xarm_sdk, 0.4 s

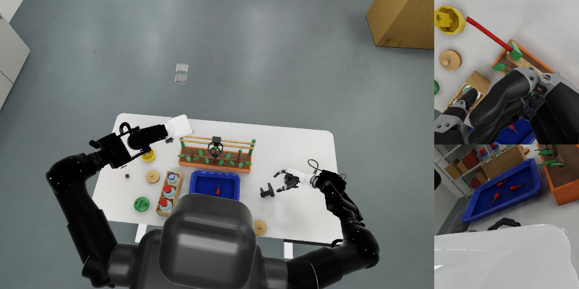R 368 -280 85, -27 89 -36, 86 6 -50, 77, tips -37 112 194, -30 208 191, -41 131 146, -61 134 136, -82 139 129. L 489 138 224, -3 0 -100, 55 -83 -2, 77, tips 51 94 184, 52 201 192, 56 125 144, 76 130 135, 97 134 126. Camera -5 -34 1180, 44 2 -90, 8 -100 2
right.set_servo_cartesian([367.8, -280.3, 85.1, -125.7, -51.8, 46.4])
right.set_gripper_position(705)
right.move_thumb(-36.6, 112.2, 193.7)
right.move_index(-30.0, 207.8, 191.5)
right.move_middle(-41.3, 130.6, 145.7)
right.move_ring(-61.4, 133.7, 136.2)
right.move_little(-82.3, 139.4, 128.5)
left.set_servo_cartesian([488.7, 138.1, 223.6, -179.0, 1.5, 33.6])
left.set_gripper_position(680)
left.move_thumb(50.6, 93.9, 184.5)
left.move_index(51.5, 201.3, 192.2)
left.move_middle(55.8, 124.6, 143.6)
left.move_ring(76.4, 129.7, 134.6)
left.move_little(96.7, 133.7, 125.5)

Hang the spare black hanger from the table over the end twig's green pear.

right.set_servo_cartesian([356.0, -271.7, 68.6, -125.5, -51.7, 46.3])
right.set_gripper_position(744)
right.move_thumb(-36.6, 112.5, 193.7)
right.move_index(-30.1, 207.6, 191.6)
left.set_servo_cartesian([488.5, 138.0, 223.5, -179.0, 1.5, 33.5])
left.set_gripper_position(727)
left.move_thumb(50.7, 94.6, 184.6)
left.move_index(51.6, 201.1, 192.3)
